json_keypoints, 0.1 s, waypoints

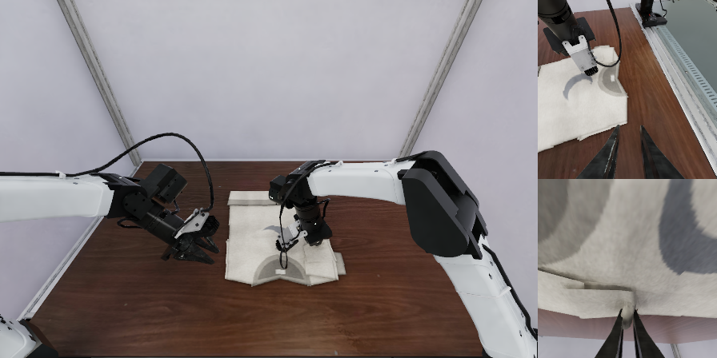R 311 -132 25, 7 -29 -95, 95 32 -3, 11. L 207 135 116, -18 -74 -65, -97 23 1, 26. Camera -79 6 575, 77 0 -63, 0 -100 0
{"right": {"points": [302.5, -96.8, 139.4, 295.9, -136.7, 25.3, 325.7, -126.8, 24.5]}, "left": {"points": [229.1, 224.1, 194.3, 184.8, 140.7, 116.8, 229.8, 130.1, 116.2]}}

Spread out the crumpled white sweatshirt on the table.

{"right": {"points": [310.0, -137.3, 183.9, 310.1, -126.8, 64.0, 329.1, -120.8, 66.2]}, "left": {"points": [228.8, 224.2, 193.8, 184.3, 141.0, 116.3, 229.1, 130.4, 115.5]}}
